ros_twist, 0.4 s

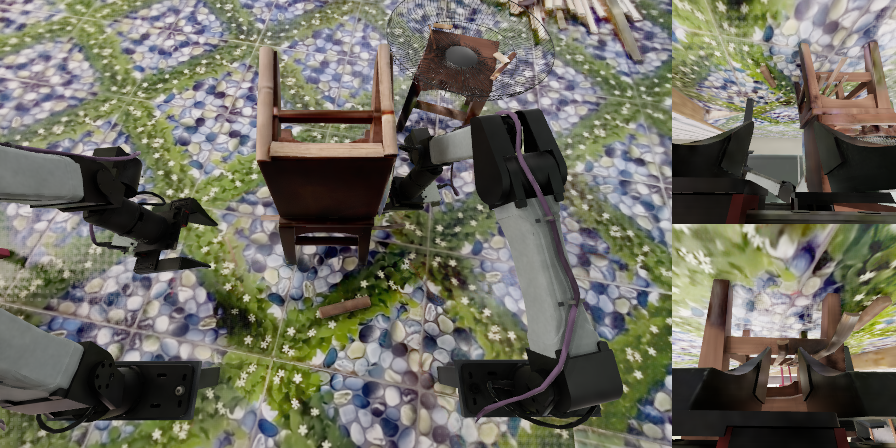R 433 -143 146, -6 31 -95, -99 -13 2, 38. L 254 251 316, -1 -34 -94, 100 0 -1, 86. Camera 45 -2 899, 40 -2 -92, 0 -100 2

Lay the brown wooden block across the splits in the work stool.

right_twist: {linear: {x: -0.009, y: -0.078, z: 0.089}, angular: {x: 0.01, y: -0.01, z: 0.06}}
right_gripper: {position: 0.039}
left_twist: {linear: {x: 0.000, y: 0.000, z: 0.000}, angular: {x: 0.00, y: 0.00, z: 0.00}}
left_gripper: {position: 0.087}
